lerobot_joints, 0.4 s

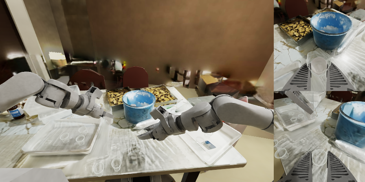R joints -55 -69 -44 -141 80 -51 -16, 185 -11 108, 42 57 -71, 80 -60 0, 51. L joints 69 69 9 -129 -103 65 31, 275 191 161, 58 -31 -75, -47 -88 -1, 53. Base. Camera -242 25 586, 89 -1 -46, -1 -100 0
{"right_j1.pos": -54.7, "right_j2.pos": -68.6, "right_j3.pos": -43.9, "right_j4.pos": -141.5, "right_j5.pos": 79.9, "right_j6.pos": -50.9, "right_j7.pos": -15.6, "right_grip.pos": 43, "left_j1.pos": 68.9, "left_j2.pos": 69.2, "left_j3.pos": 8.7, "left_j4.pos": -129.4, "left_j5.pos": -102.9, "left_j6.pos": 64.5, "left_j7.pos": 31.3, "left_grip.pos": 44, "forward.pos": 0.0, "left.pos": 0.0, "turn_left.pos": 0.0}

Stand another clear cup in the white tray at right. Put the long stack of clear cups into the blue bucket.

{"right_j1.pos": -57.4, "right_j2.pos": -76.3, "right_j3.pos": -39.2, "right_j4.pos": -142.5, "right_j5.pos": 85.2, "right_j6.pos": -46.4, "right_j7.pos": -17.0, "right_grip.pos": 39, "left_j1.pos": 67.4, "left_j2.pos": 68.8, "left_j3.pos": 7.2, "left_j4.pos": -130.7, "left_j5.pos": -104.7, "left_j6.pos": 62.9, "left_j7.pos": 32.1, "left_grip.pos": 40, "forward.pos": 0.0, "left.pos": 0.1, "turn_left.pos": 0.0}
